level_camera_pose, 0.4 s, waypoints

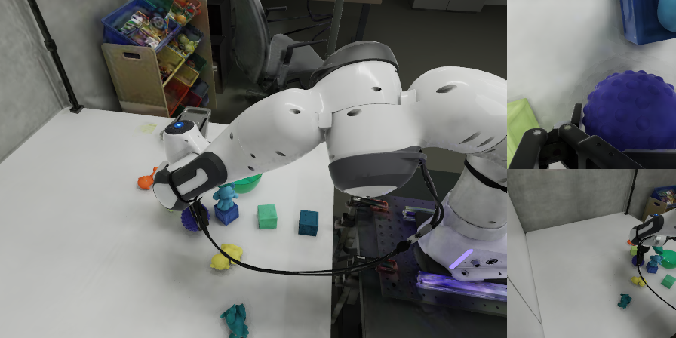R -173 780 589, 0 100 -1, 51 0 -86, 88. Camera 813, 0 70 72, 100 0 0
R457695397500600499551500414088

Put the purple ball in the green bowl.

R457694397500600500551500414088
